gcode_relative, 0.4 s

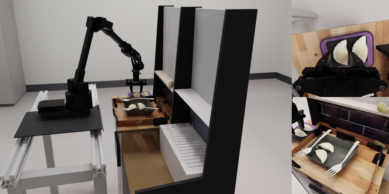R 268 197 41, 0 -1 -100, 98 -18 0, 36. Camera 45 -1062 451, 20 92 -33, 98 -21 0

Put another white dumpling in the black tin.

G91 G1 X-0.8 Y2.5 Z-13.2 A0.1 B-0.5 C-0.7 S35.9
